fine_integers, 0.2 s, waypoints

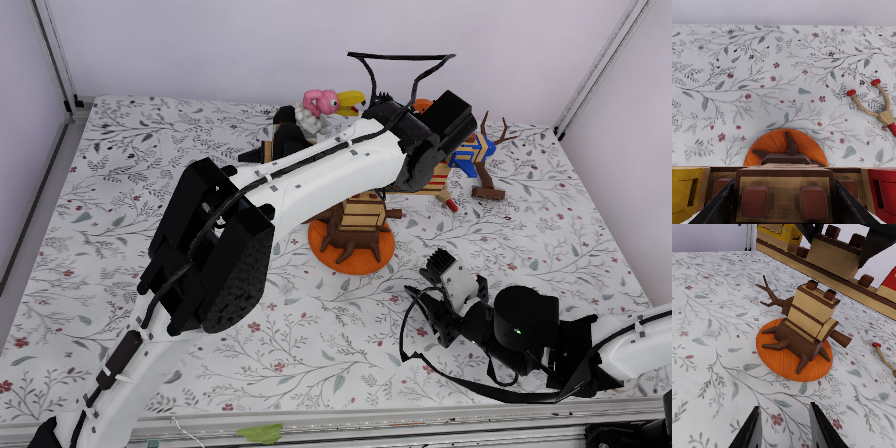R 240 -52 105, 78 53 -34, 61 -75 25, 35. L 404 17 184, 69 1 -72, 1 -100 0, 63. Camera -122 206 699, 62 -18 -77, -10 -98 15
23952,-5231,10532,-22074,-10107,-16829,3518,40444,1730,18441,-29102,-111,-11745,6340

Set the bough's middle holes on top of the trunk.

23978,-5259,10544,-22086,-10089,-16851,3528,40193,1414,17803,-29025,50,-11874,5026
